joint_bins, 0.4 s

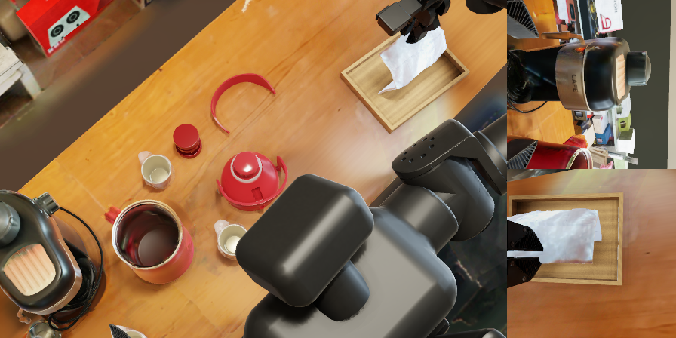R joints -33 -113 60 -108 -15 3 57, 282 -565 154, 1 -1 -100, 100 -9 1, 9. L joints 67 13 32 -139 29 -3 -27, 271 324 187, 93 -28 -24, -29 -96 -1, 108. Camera 22 133 1335, 21 -20 -96, -69 -73 0

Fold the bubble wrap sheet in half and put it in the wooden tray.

137 143 138 134 136 132 110 0 128 128 128 128 128 128 128 255
